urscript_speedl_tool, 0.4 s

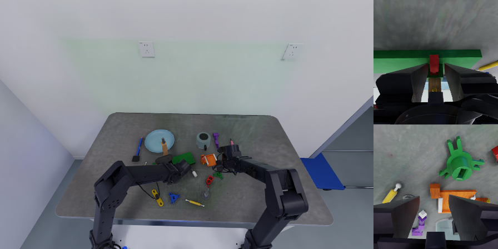R 210 805 464, -13 87 48, -97 -1 -25, 40. L -102 809 433, -25 76 60, -93 -2 -36, 24. Camera 849, 0 71 70, 100 0 0

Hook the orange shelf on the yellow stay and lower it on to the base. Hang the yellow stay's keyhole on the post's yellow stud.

speedl(in_tool([0.000, 0.000, 0.000, 0.00, 0.00, 0.00]), a=5) # right
rq_move(141) # right
speedl(in_tool([0.023, 0.032, -0.085, -0.06, 0.28, -0.30]), a=5) # left
rq_move(180) # left
